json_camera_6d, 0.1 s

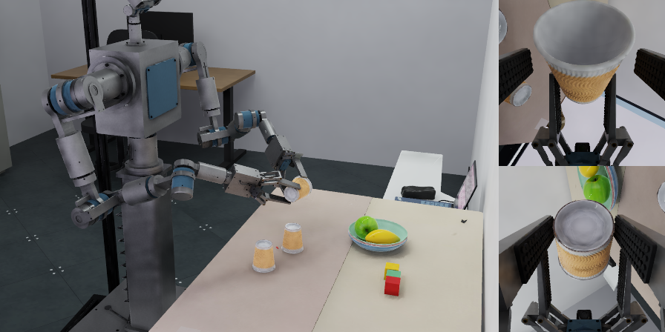R 130 84 1820, 88 23 41, -44 73 53, 55. L 148 70 1853, 30 67 -68, 43 -73 -53, 87. Camera 906, 0 -94 -34
{"right": {"position": [0.130, 0.084, 1.820], "rotation": [0.173, 0.647, -0.743, -0.439, 0.726, 0.530], "gripper": 0.055}, "left": {"position": [0.148, 0.070, 1.853], "rotation": [0.851, 0.138, 0.507, 0.434, -0.727, -0.531], "gripper": 0.087}}

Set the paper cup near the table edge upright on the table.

{"right": {"position": [0.129, 0.088, 1.818], "rotation": [0.171, 0.648, -0.742, -0.440, 0.724, 0.531], "gripper": 0.053}, "left": {"position": [0.148, 0.071, 1.852], "rotation": [0.851, 0.135, 0.507, 0.432, -0.728, -0.533], "gripper": 0.060}}
